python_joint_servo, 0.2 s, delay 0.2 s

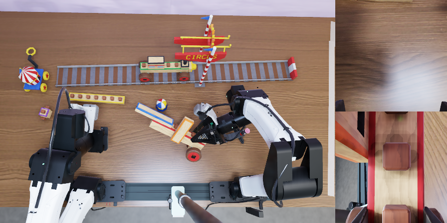R joints 5 93 52 -73 -59 -68, 177 -87 148, -29 84 -47, 74 -12 -67, 31. L joints -8 45 48 -66 0 -4, 183 228 192, 46 -6 -89, -6 -100 4, 68. Camera 40 21 912, 28 -2 -96, 0 -100 2
right.servo_j([0.086, 1.622, 0.900, -1.266, -1.031, -1.190])
right.gripper.move(0.031)
left.servo_j([-0.142, 0.792, 0.832, -1.144, -0.003, -0.066])
left.gripper.move(0.068)

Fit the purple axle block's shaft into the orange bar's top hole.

right.servo_j([0.052, 1.605, 0.943, -1.502, -0.775, -1.592])
right.gripper.move(0.000)
left.servo_j([0.135, 0.876, 0.798, -1.051, 0.008, -0.002])
left.gripper.move(0.069)
